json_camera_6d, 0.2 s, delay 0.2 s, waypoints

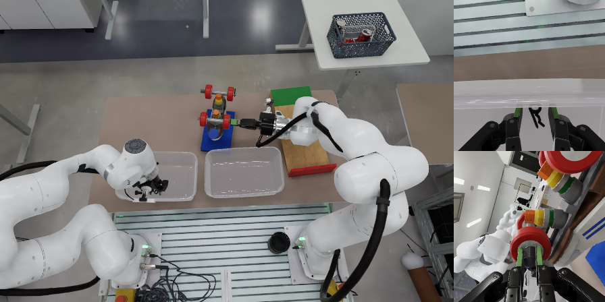R 28 -118 1137, -99 -12 3, 3 6 100, 17. L -311 177 1201, -2 57 82, -100 -6 2, 37. Camera 1179, 1 -43 -90
{"right": {"position": [0.028, -0.118, 1.137], "rotation": [0.126, -0.991, 0.053, 0.025, 0.056, 0.998], "gripper": 0.017}, "left": {"position": [-0.311, 0.177, 1.201], "rotation": [-0.058, 0.821, -0.568, -0.998, -0.059, 0.018], "gripper": 0.037}}

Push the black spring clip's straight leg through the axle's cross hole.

{"right": {"position": [0.025, -0.118, 1.138], "rotation": [0.124, -0.991, 0.051, 0.024, 0.054, 0.998], "gripper": 0.000}, "left": {"position": [-0.311, 0.178, 1.201], "rotation": [-0.067, 0.817, -0.572, -0.998, -0.062, 0.028], "gripper": 0.000}}
